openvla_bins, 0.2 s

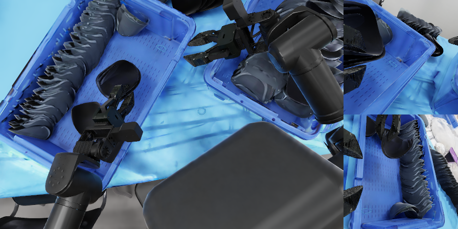R 48 -191 797, -80 6 59, 27 -85 46, 51. L -141 -80 850, 29 -70 65, 36 71 61, 24. Camera 996, 0 -16 -99

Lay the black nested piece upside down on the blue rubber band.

121 139 121 119 118 117 134 137 134 113 140 126 132 0
